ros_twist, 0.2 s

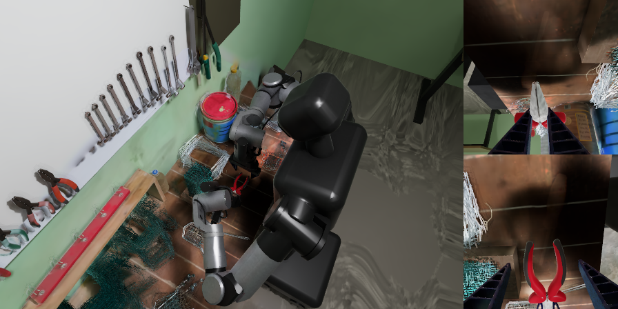R 247 -24 185, -1 -6 -100, -100 3 0, 78. L 248 75 149, -2 -50 -87, 100 -3 0, 18. Camera 41 475 1211, 25 -46 -85, -88 -48 0

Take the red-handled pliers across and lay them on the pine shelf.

right_twist: {linear: {x: 0.003, y: -0.165, z: 0.075}, angular: {x: 0.00, y: -0.02, z: 0.01}}
right_gripper: {position: 0.078}
left_twist: {linear: {x: 0.009, y: 0.145, z: 0.069}, angular: {x: 0.00, y: 0.00, z: 0.00}}
left_gripper: {position: 0.000}
